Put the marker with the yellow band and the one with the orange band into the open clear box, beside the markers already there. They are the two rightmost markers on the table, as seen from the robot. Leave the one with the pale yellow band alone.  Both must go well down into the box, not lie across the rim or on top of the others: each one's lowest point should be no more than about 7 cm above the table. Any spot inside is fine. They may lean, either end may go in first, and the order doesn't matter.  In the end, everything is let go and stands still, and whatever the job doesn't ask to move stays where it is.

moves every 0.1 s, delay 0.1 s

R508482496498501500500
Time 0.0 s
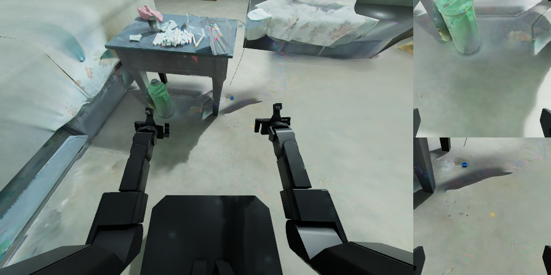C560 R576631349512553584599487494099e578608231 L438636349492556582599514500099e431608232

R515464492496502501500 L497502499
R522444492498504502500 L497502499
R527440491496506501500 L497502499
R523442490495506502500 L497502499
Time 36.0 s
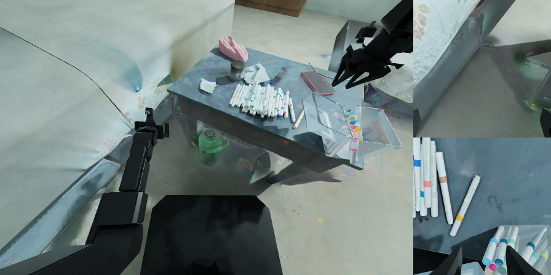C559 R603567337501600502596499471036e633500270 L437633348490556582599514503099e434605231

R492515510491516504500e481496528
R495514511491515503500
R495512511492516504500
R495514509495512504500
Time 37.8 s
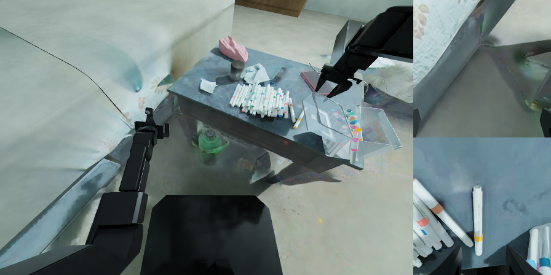C559 R600583341489598483579498439036e625507284 L437633348490556582599514503099e434605231

R494499502
R497500501
hold
hold
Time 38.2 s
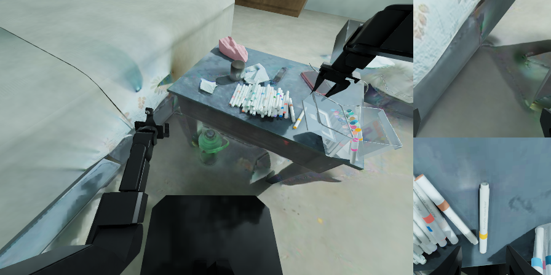C559 R599583341488598484579500439036e624509285 L437633348490556582599514503099e434605231

R502514502500501501500
R504526504
R506530502
R504523501
R502516503
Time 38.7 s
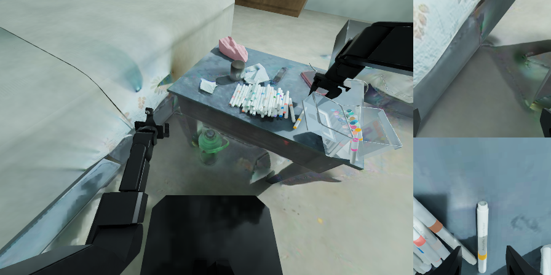C559 R601592342488598483579499439036e624513286 L437633348490556582599514503099e434605231

R501514502e500516500
R500513500e500516500
R500510500
R501506502
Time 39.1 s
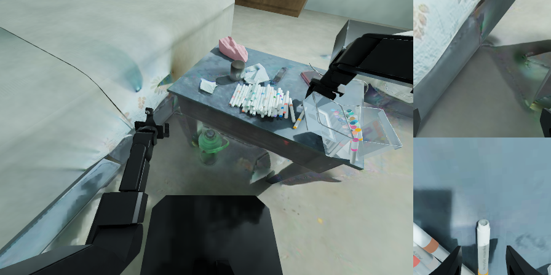C559 R601597342487598483579499438036e624517286 L437633348490556582599514503099e434605231

R501505503
R501508501
R501510500
R501509500
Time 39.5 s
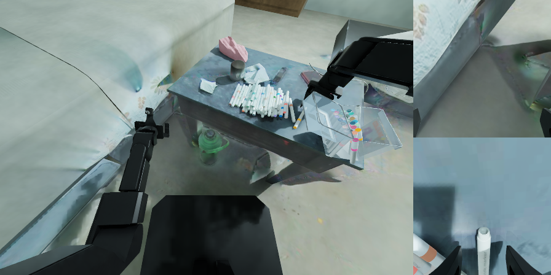C559 R601599342487598483579500438036e623518286 L437633348490556582599514503099e434605231

R500506500
R500502501
hold
hold
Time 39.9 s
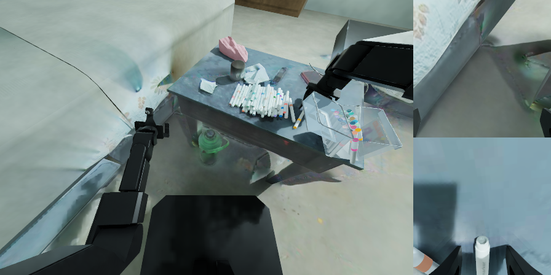C559 R601601342488598483579499438036e623519287 L437633348490556582599514503099e434605231

hold
hold
R500500501500501501464
R500500500500501500464
R500501500500500500478
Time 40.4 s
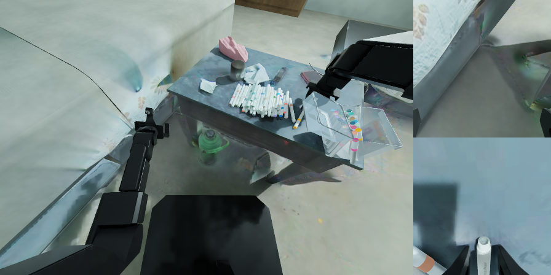C559 R601600343487598483578500438008e623519287 L437633348490556582599514503099e434605231

R500501499500499500493
R500501499500500500493
R500501499500500500493
R506491507
R513481515501500499493
R519467523507498494493
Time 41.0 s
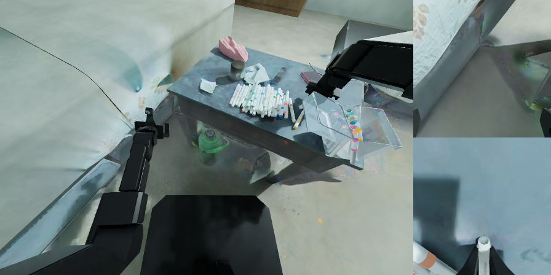C559 R603598345488598483579499439008e623516287 L437633348490556582599514503099e434605231

R518452527512495491493
R509453521512490493493
R502462514511485494493
R501470507509484494493
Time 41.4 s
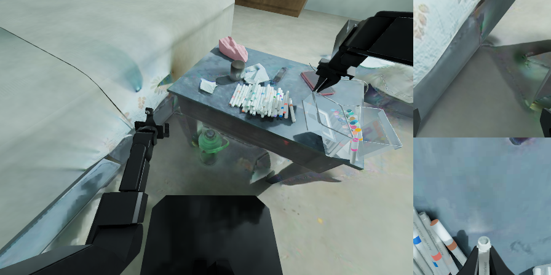C559 R604583354497600496587501451008e623510287 L437633348490556582599514503099e434605231

R504471503509485495493
R503468503510484496493
R503468501510484497493
R503471498510484497493
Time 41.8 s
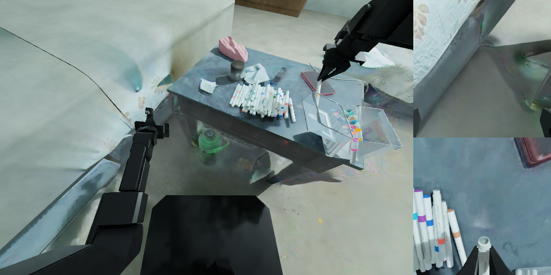C559 R603572356502600509596501473008e626504282 L437633348490556582599514503099e434605231

R504472495510484498493
R504473492510484499493
R505472491511485499493e517488471
R504473488511485499493e517490469
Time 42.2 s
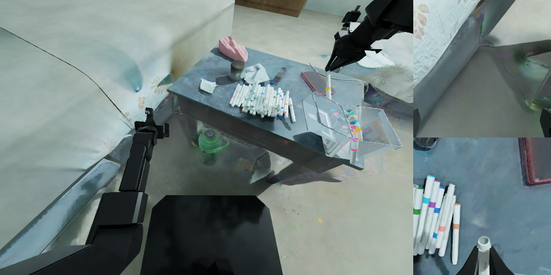C559 R603561355499597525600501500008e632501272 L437633348490556582599514503099e434605231

R504473486511485500493
R505478483510485501493
R507478481510485501493
R506475481511485502493
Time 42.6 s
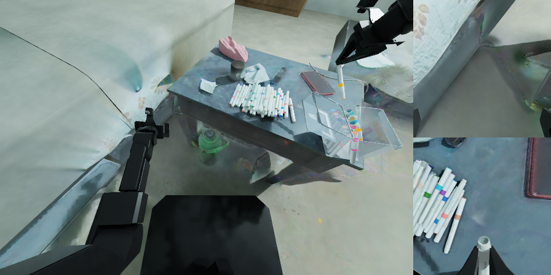C559 R603555350492594534598501522008e637499262 L437633348490556582599514503099e434605231

R506476479512485503493
R507480477511485504493
R508482475510486504493
R508483475510486505493
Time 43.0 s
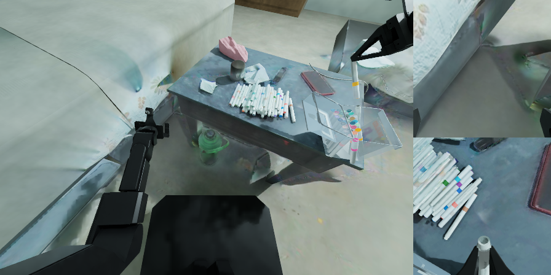C559 R603549342477588543589501545008e642501249 L437633348490556582599514503099e434605231

R508483474510486505493
R510487473510487506493
R509488472509486507493
R511491472507487507493
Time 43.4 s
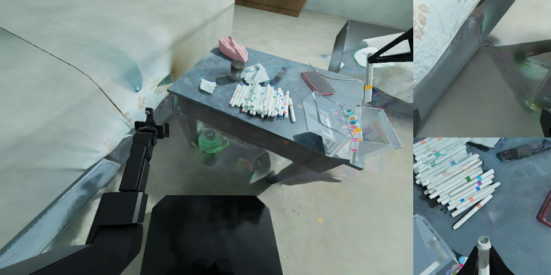C559 R603544331459580544574501567008e645503238 L437633348490556582599514503099e434605231

R511493476507489506493
R513496485504495504493
R511499487502498502493
R507499487502497502493
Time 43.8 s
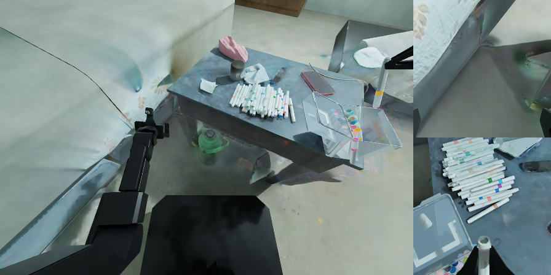C559 R604542325448574542564500577008e647505231 L437633348490556582599514503099e434605231

R507500486502497502493
R507501488501499502493
R507502490501500502493
R507503490500499502493
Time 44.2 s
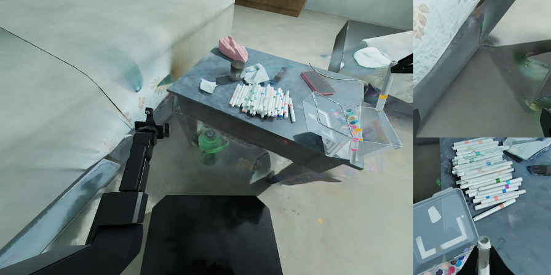C559 R604542321444572541559499581008e647505228 L437633348490556582599514503099e434605231

R507504489500499501493
R507503491
R507503491500501501493
R505503493
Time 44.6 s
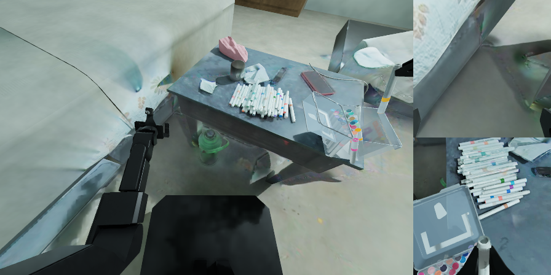C559 R604542318443571540557499582008e647506227 L437633348490556582599514503099e434605231

R505503496
R505503496
R504503496
R504502496
R504502496
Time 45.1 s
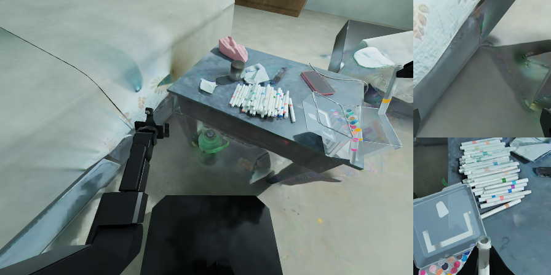C559 R605542317442571540557500582008e647506226 L437633348490556582599514503099e434605231

R504502498
R502502499
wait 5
R504515498
R507529495
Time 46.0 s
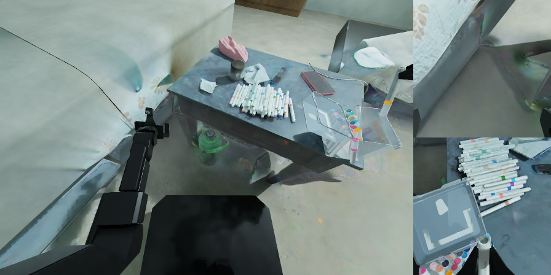C559 R605544317442570541557499582008e647506225 L437633348490556582599514503099e434605231

R511537493498500500493
R512533495
R511528498
R509524497
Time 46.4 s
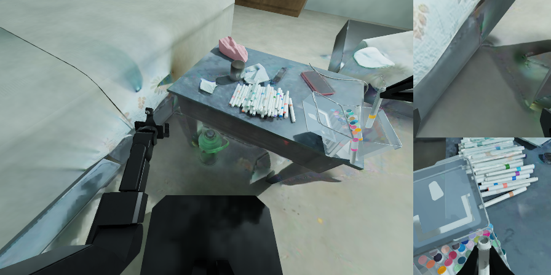C559 R608558314441570540556500583008e647507225 L437633348490556582599514503099e434605231

R508520497
R507513499
R506511499
R506510500
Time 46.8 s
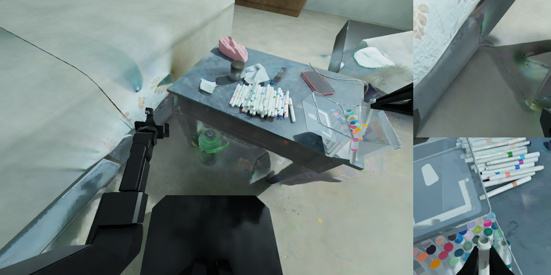C559 R610563314441570540556500583008e647507225 L437633348490556582599514503099e434605231

R505510499
R505509500
R505508500
R505509500
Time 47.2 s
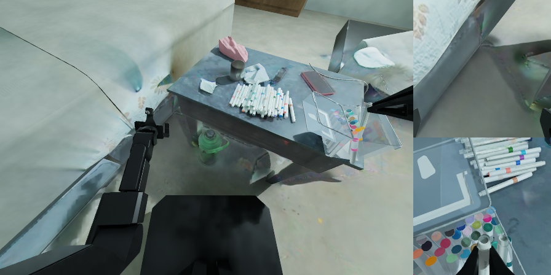C559 R611566313441570540556500583008e647507225 L437633348490556582599514503099e434605231

R505509500
R504507500
R503503501501501499519
R503501502501500499519
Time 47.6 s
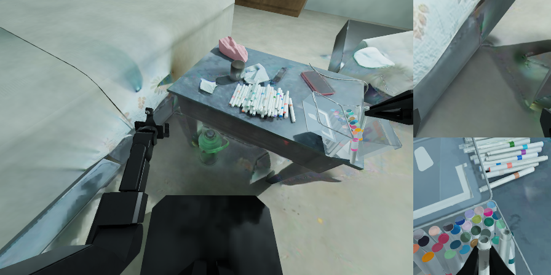C559 R611568313441570540556500583010e647507226 L437633348490556582599514503099e434605231

R501501501500500500515
R501500502
R501500502
R501500502
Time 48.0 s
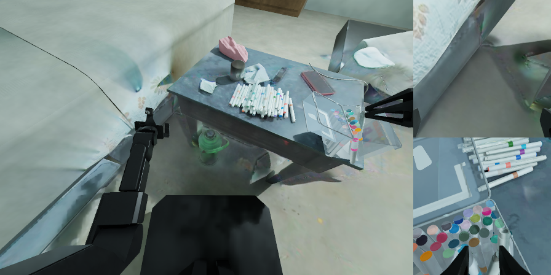C559 R612568313442570540557500582025e647507225 L437633348490556582599514503099e434605231

hold
hold
hold
hold
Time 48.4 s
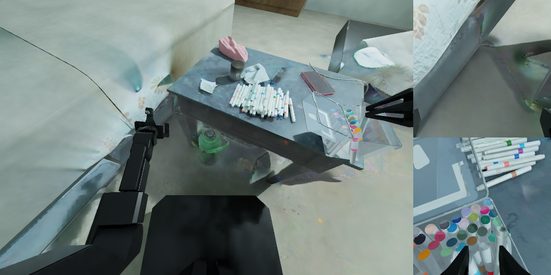C559 R612568313442570541557500582025e647507225 L437633348490556582599514503099e434605231

hold
R503485498499500498500
R505470496498500496500
R513457495500500495500
R520452490500500494500
R529459485500501495500
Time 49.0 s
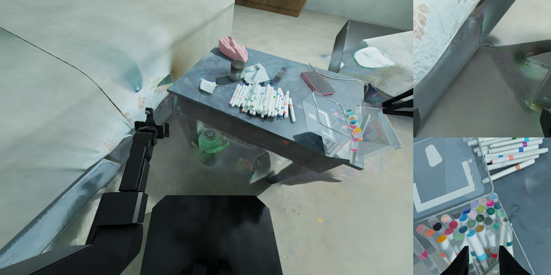C559 R617555307448579532555502584025e647507221 L437633348490556582599514503099e434605231

R534464483501502496500
R524479490501503498500
R511490499503503500500
R501497501
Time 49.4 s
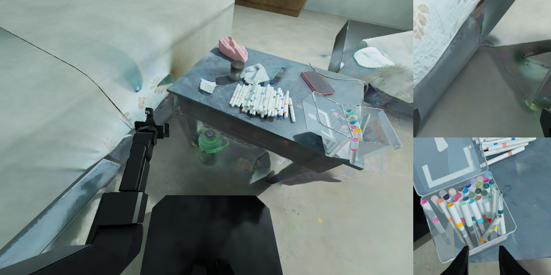C559 R624549304451580533557501582025e647508216 L438633348490556582599514503099e434605231

R500497500
R501498500
R500498500
hold
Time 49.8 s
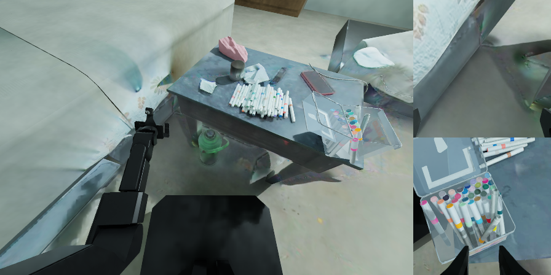C559 R624549304451580533557501582025e647508216 L437633348490556582599514503099e434605231

hold
hold
hold
hold
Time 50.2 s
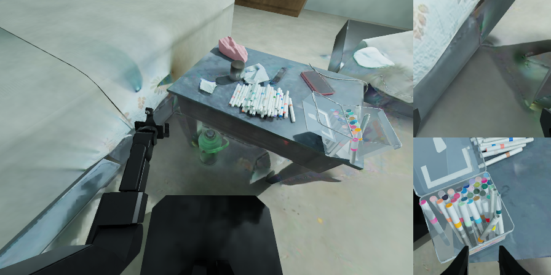C559 R625548304451580534557500582025e647508216 L437633348490556582599514503099e434605231

hold
hold
hold
hold
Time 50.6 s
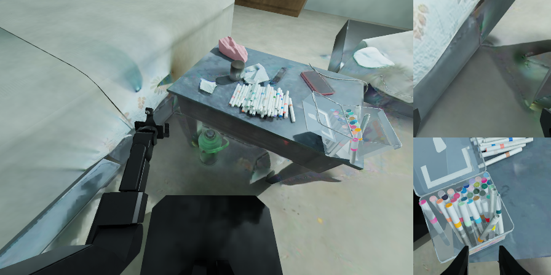C559 R625548304451580534557500582025e647508216 L437633348490556582599514503099e434605231

hold
hold
hold
hold
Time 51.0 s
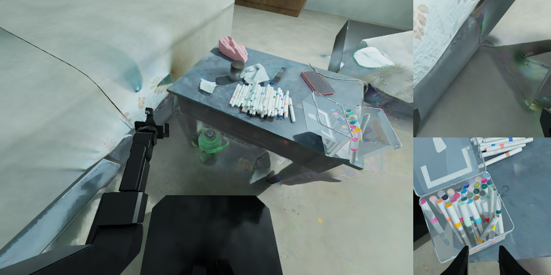C559 R625548304451580534557500582025e647508216 L437633348490556582599514503099e434605231

done
